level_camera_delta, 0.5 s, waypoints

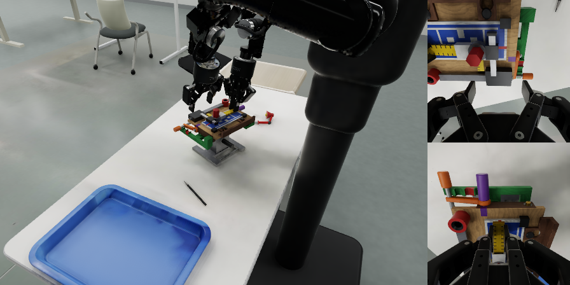R 75 518 895, -17 98 -14, 67 0 -74, 17. L -40 482 842, -15 97 21, -74 2 -67, 73. Camera 677, 0 60 80, 100 -1 0

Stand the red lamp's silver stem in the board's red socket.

R501498499500500500515 L500500500500500500501
